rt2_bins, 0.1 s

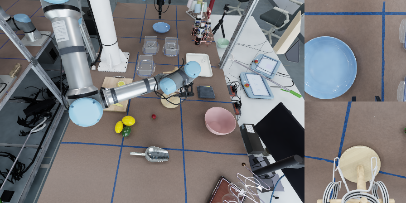R 535 -477 226, -8 40 -91, -98 -18 0, 87. L 400 472 203, 0 0 -100, -1 -100 0, 31. Camera 396 -1134 1002, -2 57 -82, 100 5 1

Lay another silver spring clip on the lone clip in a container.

0 128 128 128 128 128 128 118 128 128 128 128 128 128 164
